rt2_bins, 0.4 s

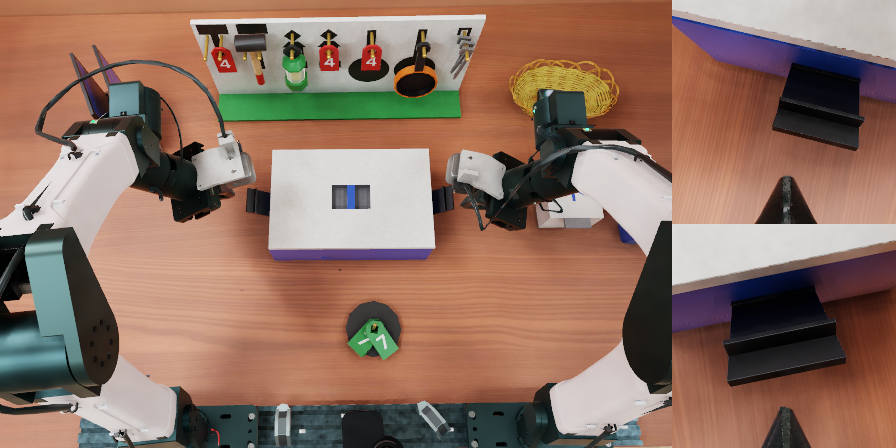R 331 -178 58, 10 48 -87, 98 -21 -1, 0. L 347 203 79, 12 -46 -88, -97 -23 -2, 0. Camera 56 26 795, 32 1 -95, -1 -100 -1

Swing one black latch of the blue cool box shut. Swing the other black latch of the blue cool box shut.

0 128 128 128 128 128 128 255 128 129 122 128 128 128 254
